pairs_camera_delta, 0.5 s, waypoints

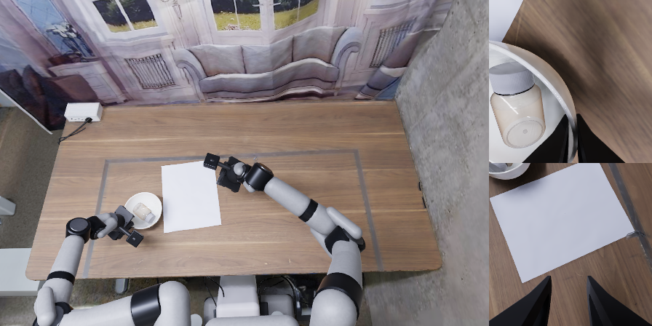R -80 55 1125, -54 22 81, 28 -86 42, 30. L -412 222 1198, 17 25 95, -60 80 -10, 7. Camera 1221, -1 -45 -89

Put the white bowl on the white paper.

R: position x=+0 y=+0 z=+0 grip=-1 | L: position x=-3 y=+2 z=+0 rotation rx=-0.4 ry=-0.3 rz=+0.2 grip=-7
